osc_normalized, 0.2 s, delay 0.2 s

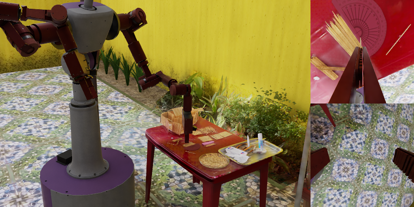R 509 -404 477, 48 1 -88, 56 -77 29, 92. L 534 254 38, 2 -2 -100, 59 -81 3, 0. Base. Camera 1404 -1231 881, -55 76 -34, 81 59 0

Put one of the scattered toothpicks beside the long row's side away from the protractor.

[0.000, 0.000, 0.000, 0.000, 0.000, 0.000, -1.00, -0.039, 0.082, -0.020, 0.000, 0.023, 0.274, 1.00, 0.000, 0.000, 0.000]
